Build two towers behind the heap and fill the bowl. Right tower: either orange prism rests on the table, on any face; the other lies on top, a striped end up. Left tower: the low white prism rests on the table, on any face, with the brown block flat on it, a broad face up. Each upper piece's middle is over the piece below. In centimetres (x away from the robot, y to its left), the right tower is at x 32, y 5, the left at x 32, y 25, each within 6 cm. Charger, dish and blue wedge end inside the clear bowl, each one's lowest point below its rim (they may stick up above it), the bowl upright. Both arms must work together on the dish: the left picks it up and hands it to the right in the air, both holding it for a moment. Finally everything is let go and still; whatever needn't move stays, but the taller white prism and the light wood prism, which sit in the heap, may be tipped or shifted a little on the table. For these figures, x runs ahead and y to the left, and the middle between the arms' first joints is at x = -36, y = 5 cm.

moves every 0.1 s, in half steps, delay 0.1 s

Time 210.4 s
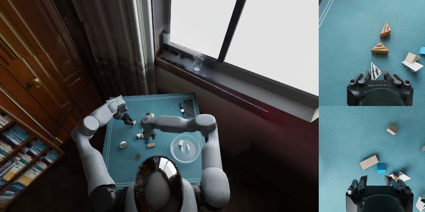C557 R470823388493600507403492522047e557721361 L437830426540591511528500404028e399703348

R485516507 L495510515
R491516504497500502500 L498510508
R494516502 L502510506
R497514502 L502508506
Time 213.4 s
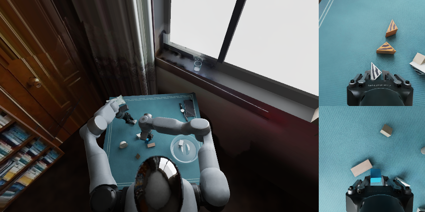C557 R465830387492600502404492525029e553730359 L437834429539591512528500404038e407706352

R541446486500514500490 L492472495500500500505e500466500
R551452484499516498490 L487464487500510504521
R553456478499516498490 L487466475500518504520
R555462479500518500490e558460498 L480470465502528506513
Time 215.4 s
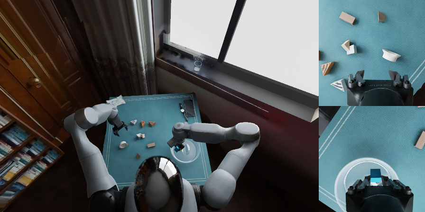C557 R523817365499600501437498577029e605713343 L421818395511599492423504436068e405671345

R522550486497514499490 L496504460502526503500
R516540492497510499490 L496504464501522502500
R512524497499506498490 L497502476498510501500
R506520498 L496504483498504501500
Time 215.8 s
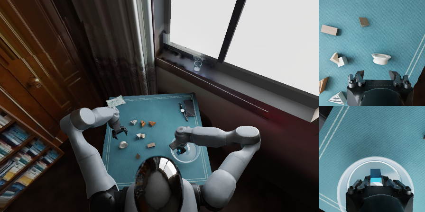C557 R526826362499600500443500582029e606717340 L420819388506599492412501452068e403669343

R503522501499504498490 L496506486501506502500
R503522498 L497506488e484504494
R503518498e501520494 L497504488500504500500e484506494
R503514498e503520493 L496506491
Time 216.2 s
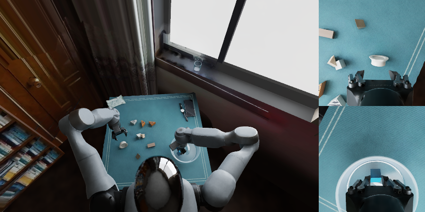C557 R527830362500600500444500583029e606719341 L419819386504600492410500456068e402669342

R501512497 L501506490499502498500
R503510501 L499504491
R501510502500502500490 L498504489498502501500
R500512500 L496506491498504501500
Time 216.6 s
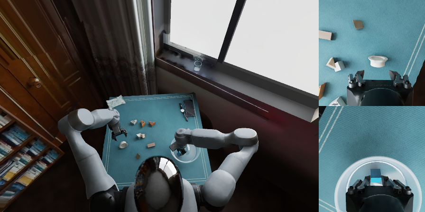C557 R527833362500600499445501583029e606722340 L419820385504600492409500458068e401669342

R500508500 L498504494
L501502494
L500502496e491504497
L500502496e491504497
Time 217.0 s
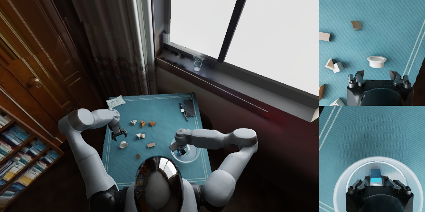C557 R527834362500600499445501584029e605723340 L419820385503600492409500459068e401669342

L500502496
L500502496
L500502496
L500502496
L500502496
L500502496
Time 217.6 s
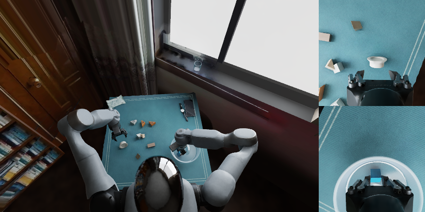C557 R527834362500600499445501584029e605723340 L419820385503600491409500460068e401669342

hold
hold
hold
hold
R500498500500500500522 L502510492500504500500
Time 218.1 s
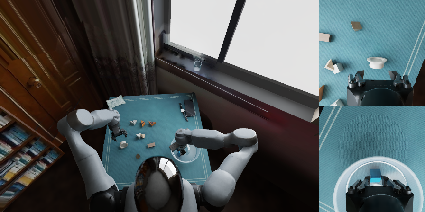C557 R527834362500600499445501584029e605723340 L419821384504600491409500459068e400670342

R500498500500500500522 L503520482502508499500
R500486500500500500517 L505538482
R500474500500500500505 L504552488
R496462505499508503500 L502544496
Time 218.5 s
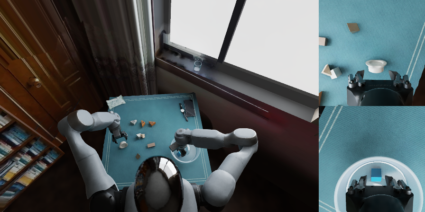C557 R527833362500600499445501584049e606722340 L419826381504600492407500462068e400672342

R492458510497514507500 L502530503
R490462514495524510528 L504516507
R489470516494530513528e523516473 L503510505
R489476516493532514519e524522470 L504504507500500500463
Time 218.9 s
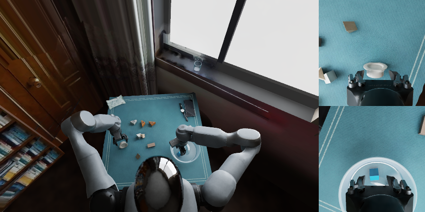C557 R525825363495600496456501590065e608720338 L419832380504600491408500462068e400677344

R489478512491534515505 L504502507500500500463
R488478518493534514500 L503498505501502502474
R492478522495534510500e496396527 L503498505501502502484
R501476528495530508500e499424513 L509488503500502500484e498494497
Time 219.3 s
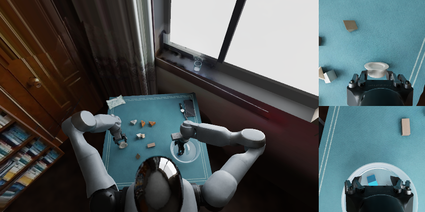C557 R520821365481598492480504598076e611716336 L419833381504600491408500462047e400678345

R496478524495530510500 L515478505500502500484e496488493
R491480523494532513500 L536468508501490490490
R491480520491532513500 L550464508500478481490
R491480520491532513500e509478492 L556466509500476481490
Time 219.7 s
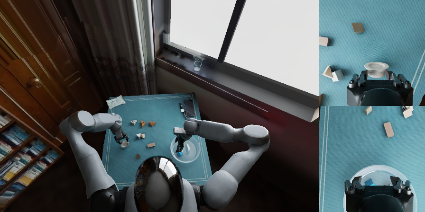C557 R518817368471595492502509600076e612707336 L424828382509599492410504457047e399676343

R490480521494532513500e511480491 L561470510501476480490
R490482521494532513500 L566474510500476478490
R486482519493532512500 L565476508500474478490
R483482518491532513500 L566476510500474478490
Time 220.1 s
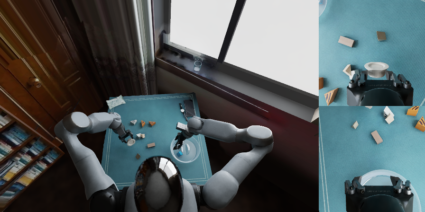C557 R515813372460592495525516596076e615705334 L437823383525597495421517441048e394675340

R485482517493532514500 L565478508500476478490e471512485
R486484519493532514500 L566480510500476478490e471516485
R484484515493532514500e510492489 L568480506499476479490
R482482516493532514500e507484493 L568480506500476478490
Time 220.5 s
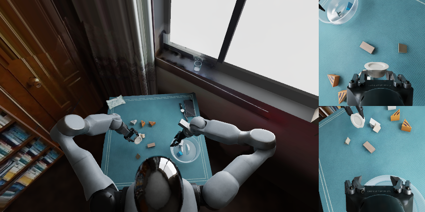C557 R511810375450587500545525586076e617708330 L450818385540592501437528428048e389677337

R486482516493530512500 L569482508500476478490
R485482517493530514500 L566486503499476479490
R479484516494530516500 L568482506500476478490
R482486516493532514500e504492495 L565484506500474478490e478528492
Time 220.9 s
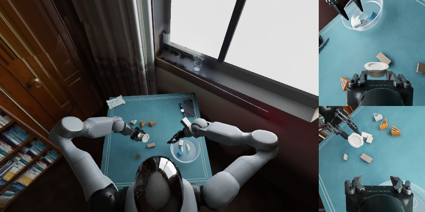C557 R508807379443582508560535572076e619707329 L464815387552585509456536418048e386680336

R480484513491532515500e502488499 L567484504499476479490e480532494
R482486516491530513500 L569484503498476478490
R480486517493530514500 L571484507500476478490
R489490509497518509500 L540492500500486488490
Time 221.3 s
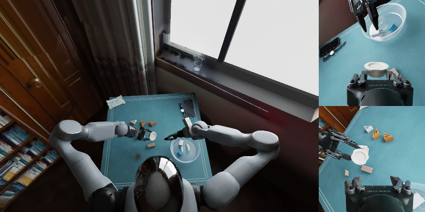C557 R503804383438576517571546553076e619707327 L478812389562576520479541411048e383686335

R492492505497516507500 L535492499500488488490
R486490511495520508500 L539490508500484486490
R485492507495518510500 L542492499499486487490
R491494504497510507500 L524494501500492493490
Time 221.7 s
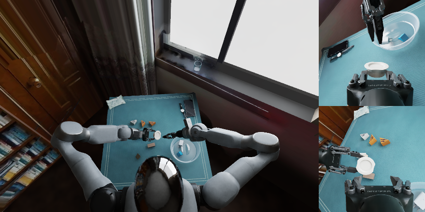C557 R501803385436573523575552542076e620708327 L486810390566570527492542410048e383690336

R493496504498508504500 L522496500500494496490
R491494508498510504500 L522496505500492496490
R489496505498508504500 L526496500500494493490
R488494503500506504500 L523496499501498494490
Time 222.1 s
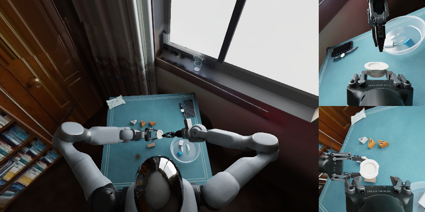C557 R500803386436572526576555535076e620710327 L489809391567567531500542409048e383692336

R491494504 L519498497500498496490
R494496502499504503500 L519496500
R493496504498504504500 L518498498501498497490
R492496503498504504500 L520496501501496497490
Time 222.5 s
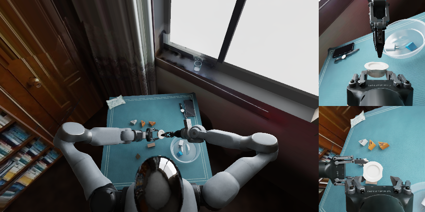C557 R499802387436571528576556533076e620710327 L492809391568565533503542410048e383693337

R493496504499504503500 L518498498
R495496503 L515498497
R496496500 L509500499
R497496499 L506500498
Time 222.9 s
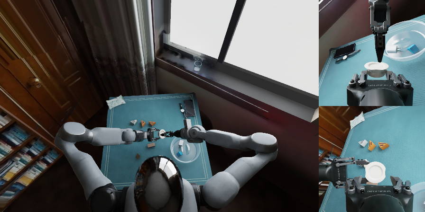C557 R498802387435571529576557531076e619711327 L494808391568565534505542410048e384694338

R498496501 L506498498
R498496501 L506498498
R498496501 L506500498
R498496501 L506500501
L506498501
L506498501
L506500501
L506500501
L506498501
L506498501
L506498501
L506498501
L506498501
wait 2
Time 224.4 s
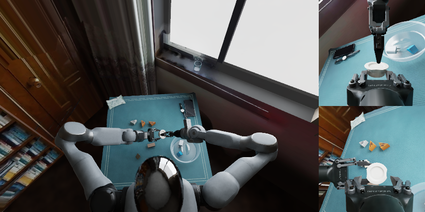C557 R498802387435570529576557531076e619711327 L494808391569565534505542409048e384694338

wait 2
R496508505
R491516513
R494516509
R492514505
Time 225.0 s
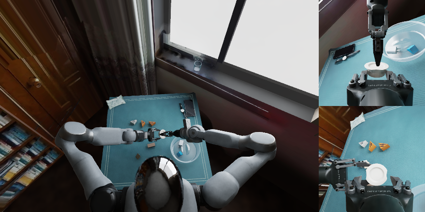C557 R497803389435570529576558531076e618711329 L495808391568565534505542409048e384694338

R491514504
R489514502
R491512504
R492512503
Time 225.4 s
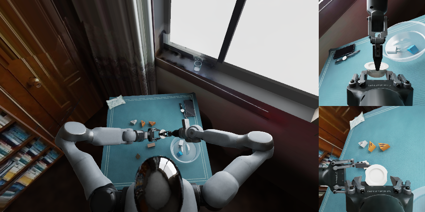C557 R495805389435570529576558531076e617713330 L495808391569565534505542410048e384694338

R492512503
R492512503
R492510503
R497506502500500500462
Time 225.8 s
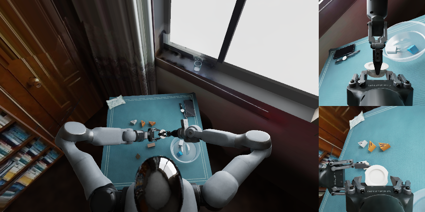C557 R494807390435570529576558531076e615714332 L495808391569565534505542410048e384694338

R498504501500500500462
R499504498500500500473
R498502497500500500483
R499502498500500500483
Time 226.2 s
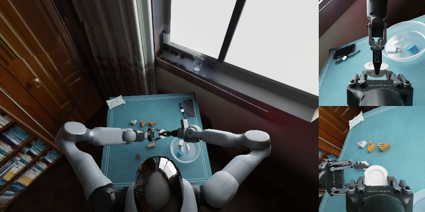C557 R494807391435570529576557530057e615714332 L495808391568565534505542410047e384694338

R499502498500500500483
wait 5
L501500497499500498537
L499500498499500498537
L497500499500500500529
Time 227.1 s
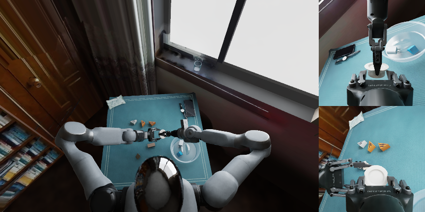C557 R493808390435570530576558530057e615714332 L495808391569564534505542409064e384694338

L494504499500498500511
R510496494 L489500498
R522494490 L487496494
R544498484495498489490 L473486491
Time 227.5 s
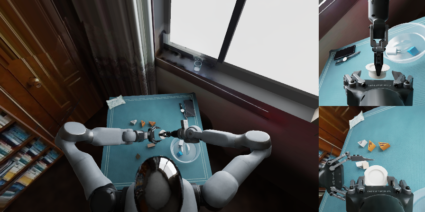C557 R494808389435570529576558530057e616713331 L495807391569564534505542410084e384694337

R560502478491498479490 L465480487
R564502481492498477490 L464484485
R562506479492496477490 L469488484
R561510480492496477490e512488485 L469502484496498505460
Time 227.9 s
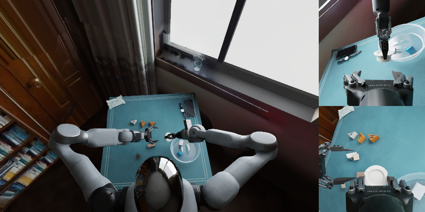C557 R506809384445581523583548529057e619709328 L490803388569564534505543410084e379691333

R562512479491498475490e508490490 L467512486491496508460
R560514478491498475490 L464526485483490511470
R558516479492496477490 L458538487479488516489
R559520481492496477490 L461544484478488517500
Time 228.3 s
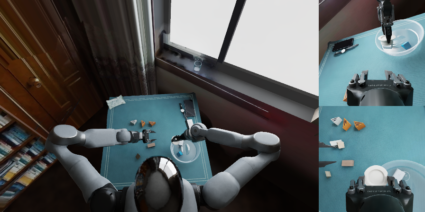C557 R519813379461591516590534528057e620707327 L484806385564571531507535407045e378689332

R561522480491498475490 L469544489480488517500
R559524481491496475490 L470544491480488517500
R556524480491496475490e485472521 L472546490478490517500
R557528482491498475490e480470527 L473548491478490517500
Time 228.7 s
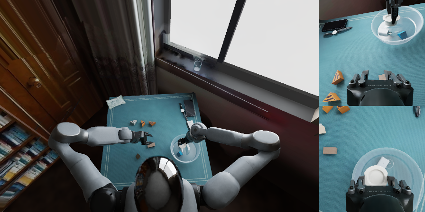C557 R531818373478597508594519529057e619705328 L478815382552582524512521403043e381688334

R555530486492496477490 L473546496482488516500
R533520493496498486490 L482530497489492509500
R524520497497498488490 L486528497489494509500
R525524494496498486490e469478534 L485532495486494511500
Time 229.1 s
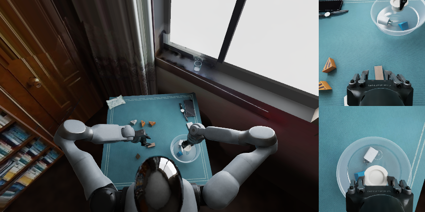C557 R540823370491600503595508530057e616701333 L474823381543589517517511402043e386689339

R525526491494498487490e464472537 L488528496488494510500
R520514501498498489490 L487520501493494507500
R510514505 L492518498493496504500
R505516504 L492518498493498504500
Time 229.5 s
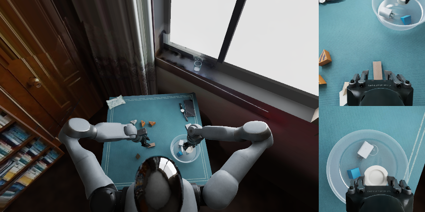C557 R544828369498600500595501531057e610698338 L472827380538592512521505402043e390691342

R504518500e479486519 L493516500496498505500
R503514501e474478522 L493514500496498505500
R506508506501500497490 L494512499
R503508505 L494512499497498502500
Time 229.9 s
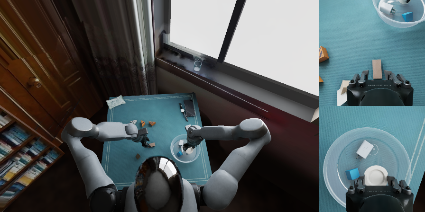C557 R544831368499600500595501531057e608696340 L472829380535593510521502402043e392692343

R502510503 L493512497495498503500
R504512502e478486517 L493512497495498503500e518496510
R502506503e479484516 L496508500e514494507
R504498507 L494504502
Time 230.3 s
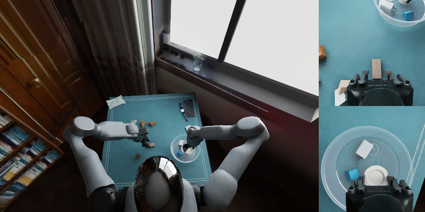C557 R544833368499600500595501531057e605695343 L472831380534594508523500403043e394692344

R503498505 L494502502
R502498503 L494502502
R500498504 L496502500
R500498504
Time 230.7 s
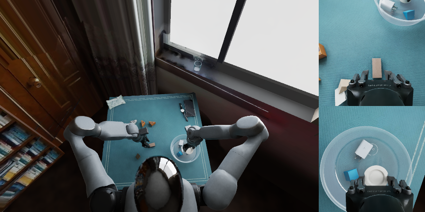C557 R544833368499600500595501531057e604694343 L471832380534594508523500403043e394692345

R500498504
R500498504
R502498503
R502498503
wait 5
R501500502499500498522 L507504500501496502500
R501498502499500498522 L514508500501492502500
R498484501500500500518 L520516494
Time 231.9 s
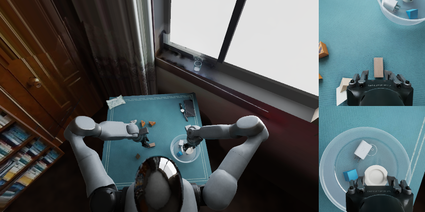C557 R544833369500600500595500531066e604693343 L471832381532594509525501403043e395692345

R497472499500500500505e489464502 L516524495
R497452495e494450494 L509518499
R498438494 L506510501e518496510
R499434487 L506504501499500498466e518490510
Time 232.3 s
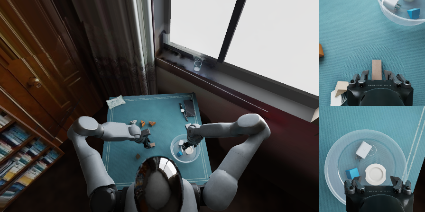C557 R544826369500600500595500530077e604687342 L474836380532594509526500404043e397695347

R500434481 L501502502500500500466
R498434478e510446472 L499500503500500500477
R498434478e506444472 L502500499500500500484
R500462486 L500492500500500500485
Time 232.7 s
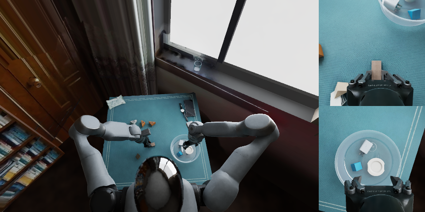C557 R544813365500600500595500530077e607679337 L474836380533594509526500404026e399693347

R500488493 L499482498500500500485
R501500494 L492464503
Re481478507 L484450508
Re475472509 L473448525
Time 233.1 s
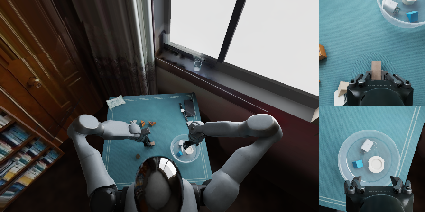C557 R544809364500600500595500530077e607675335 L473831381532594509526501403026e398690346

L468452532
L460462542
L457468551
Re481482507 L455474553
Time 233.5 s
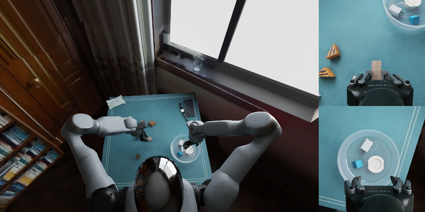C557 R545809364500600500595500530077e604671336 L467822388532594508525500403026e395684344

Re477478508 L456478557
L454484558
L452486559
L453490561
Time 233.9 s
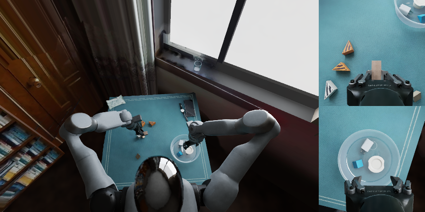C557 R545809364500600500595500531077e602669337 L460819397533594508525500403026e394682343

Re483484506 L453494561
Re478480507 L455500560
L459502558
L459506558
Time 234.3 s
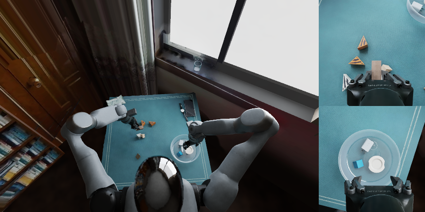C557 R544809364500600500595500531077e599666338 L451817409533594509526500403026e396684344

L457510559
L457516559
Re482486505 L459518555
Re478482507 L472512534
